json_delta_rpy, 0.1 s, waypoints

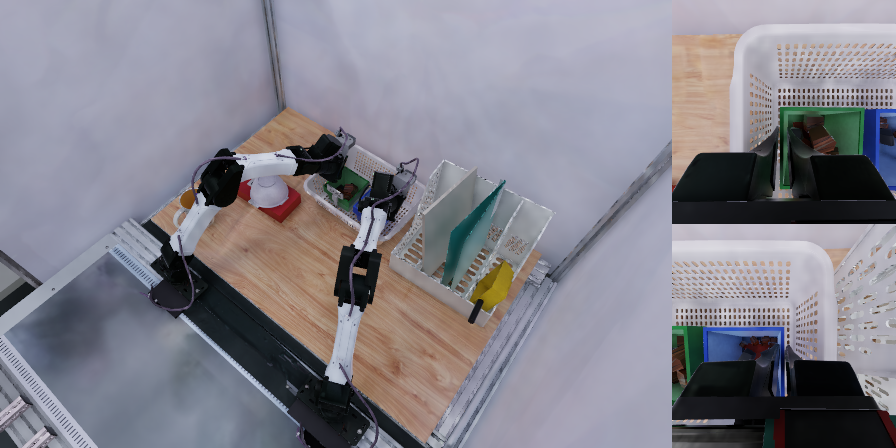R 579 -85 81, 75 -1 -66, -2 -100 -1, 8. L 583 145 84, 74 -1 -67, -2 -100 0, 8. Camera -169 -454 1235, 43 35 -84, 63 -78 0

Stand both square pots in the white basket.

{"right": {"position": {"x": -1.7, "y": 0.1, "z": -1.4}, "rotation": {"roll": -0.7, "pitch": 0.7, "yaw": 0.5}, "grip": 0.26}, "left": {"position": {"x": -2.9, "y": -0.7, "z": -0.9}, "rotation": {"roll": 0.4, "pitch": 0.8, "yaw": -0.5}, "grip": 0.27}}
